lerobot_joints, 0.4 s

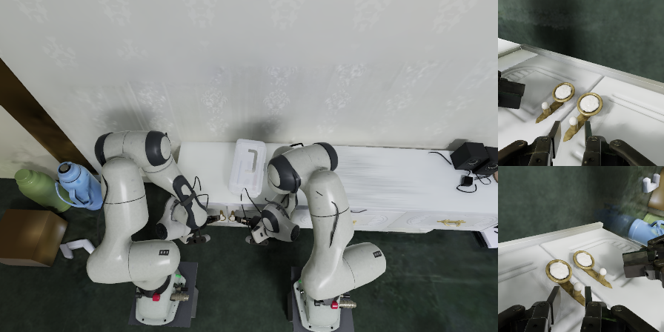R joints 23 52 8 -138 155 123 48, 327 19 193, 37 69 -62, -16 71 69, 30. L joints 9 49 -14 -148 -152 131 -31, 323 137 201, 45 -50 -74, 0 83 -55, 30. Camera -177 -12 1565, 51 0 -86, 4 -100 3
{"right_j1.pos": 22.6, "right_j2.pos": 51.9, "right_j3.pos": 8.3, "right_j4.pos": -138.1, "right_j5.pos": 155.0, "right_j6.pos": 122.9, "right_j7.pos": 48.3, "right_grip.pos": 35, "left_j1.pos": 9.0, "left_j2.pos": 48.5, "left_j3.pos": -13.7, "left_j4.pos": -147.9, "left_j5.pos": -151.9, "left_j6.pos": 131.0, "left_j7.pos": -30.8, "left_grip.pos": 34}

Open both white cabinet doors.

{"right_j1.pos": 22.0, "right_j2.pos": 51.1, "right_j3.pos": 8.6, "right_j4.pos": -138.8, "right_j5.pos": 155.2, "right_j6.pos": 123.0, "right_j7.pos": 48.2, "right_grip.pos": 35, "left_j1.pos": 9.1, "left_j2.pos": 48.0, "left_j3.pos": -13.9, "left_j4.pos": -148.6, "left_j5.pos": -152.3, "left_j6.pos": 130.5, "left_j7.pos": -30.3, "left_grip.pos": 34}
